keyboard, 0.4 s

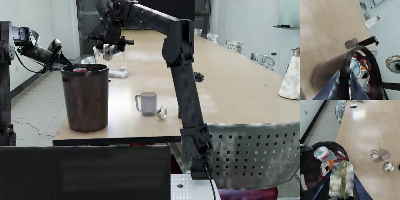R -163 175 1225, -24 65 72, 97 17 18, 34. L -340 245 1292, 80 46 37, 59 -70 -41, 19. Camera 488, 0 29 96, 100 1 0

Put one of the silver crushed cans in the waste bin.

R> a82 f22 s17 q4 j1 x7 L> x4
